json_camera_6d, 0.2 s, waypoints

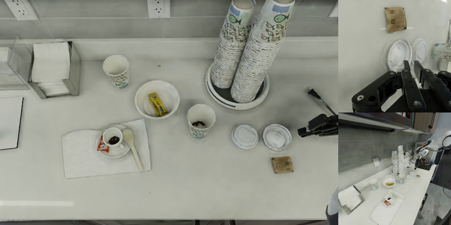R 416 63 867, -71 34 62, -71 -32 -63, 16. Camera 893, -1 -45 -89
{"arm": {"position": [0.416, 0.063, 0.867], "rotation": [0.020, 0.884, -0.466, -0.706, -0.318, -0.633], "gripper": 0.016}}

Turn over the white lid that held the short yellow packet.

{"arm": {"position": [0.428, 0.062, 0.894], "rotation": [0.003, 0.896, -0.445, -0.717, -0.309, -0.625], "gripper": 0.016}}
